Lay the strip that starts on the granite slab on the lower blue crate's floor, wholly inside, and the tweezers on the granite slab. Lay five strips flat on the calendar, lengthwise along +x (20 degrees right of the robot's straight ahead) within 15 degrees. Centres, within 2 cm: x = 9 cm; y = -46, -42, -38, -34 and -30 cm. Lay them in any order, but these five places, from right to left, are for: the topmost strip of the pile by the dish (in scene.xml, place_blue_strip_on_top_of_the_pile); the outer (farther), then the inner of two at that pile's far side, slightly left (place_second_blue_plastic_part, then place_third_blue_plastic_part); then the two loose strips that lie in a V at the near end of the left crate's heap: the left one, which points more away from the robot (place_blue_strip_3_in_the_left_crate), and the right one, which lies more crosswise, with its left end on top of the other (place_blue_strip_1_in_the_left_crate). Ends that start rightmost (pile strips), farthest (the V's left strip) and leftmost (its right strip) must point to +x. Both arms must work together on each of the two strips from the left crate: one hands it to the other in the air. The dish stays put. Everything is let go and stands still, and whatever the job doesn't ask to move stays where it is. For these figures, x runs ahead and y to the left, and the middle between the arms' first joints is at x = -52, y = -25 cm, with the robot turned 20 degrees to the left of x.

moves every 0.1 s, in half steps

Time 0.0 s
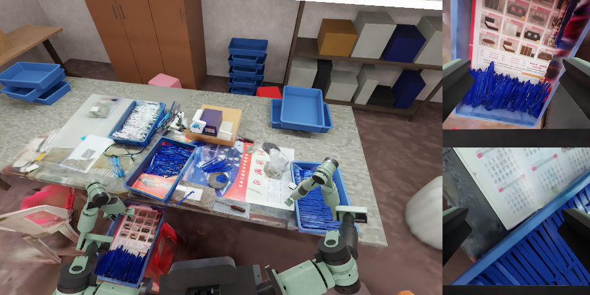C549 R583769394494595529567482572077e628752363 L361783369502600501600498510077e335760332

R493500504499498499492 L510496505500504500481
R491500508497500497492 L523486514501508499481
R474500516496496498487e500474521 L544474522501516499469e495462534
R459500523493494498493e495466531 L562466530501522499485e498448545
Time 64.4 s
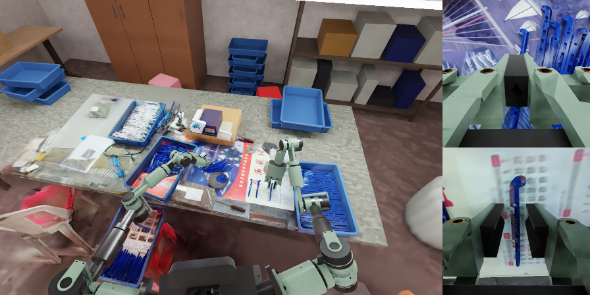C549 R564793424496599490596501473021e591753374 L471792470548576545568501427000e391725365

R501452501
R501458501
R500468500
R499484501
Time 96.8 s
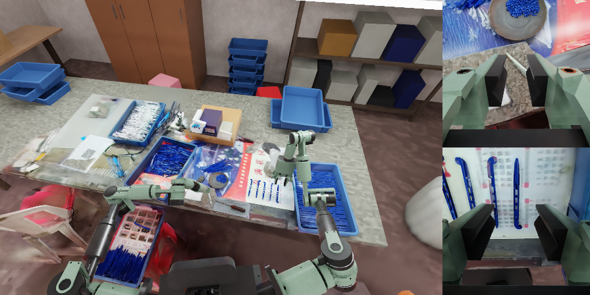C549 R573775417497599490597501477039e597747378 L469770408524587543587500451019e374716368

hold
hold
hold
hold
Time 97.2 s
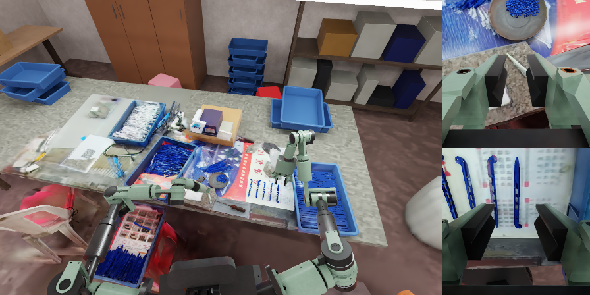C549 R573775417497599490597501477039e598746378 L469770408524587543587500451019e374716368

hold
hold
hold
hold
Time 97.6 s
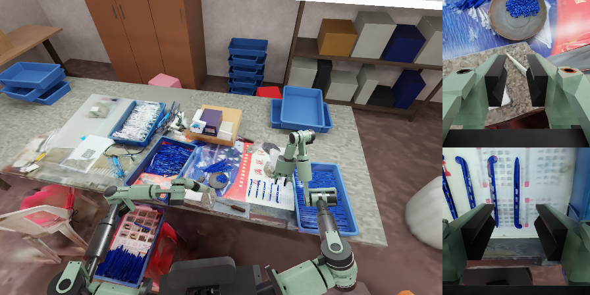C549 R573775417497599490597501477039e598746378 L469770408524587543587500451019e374716368

hold
hold
hold
hold
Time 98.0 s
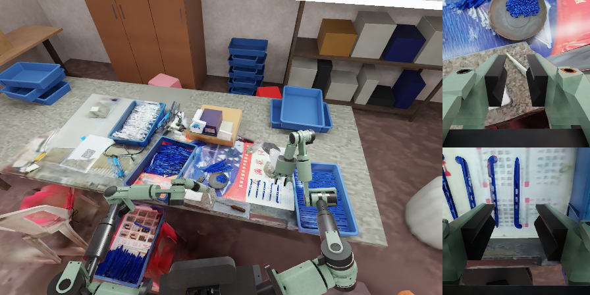C549 R573775417497599490597501477039e598746378 L469770408524587543587500451019e374716368

hold
hold
hold
hold
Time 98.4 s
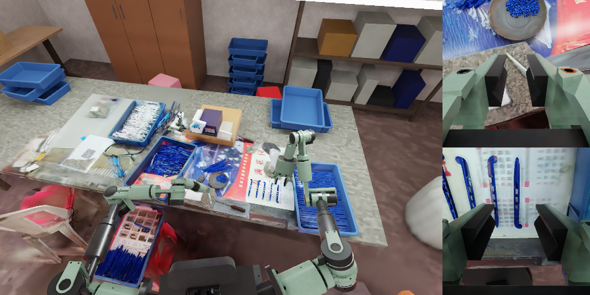C549 R573775417497599490597501477039e598746378 L469770408524587543587500451019e374716368

done
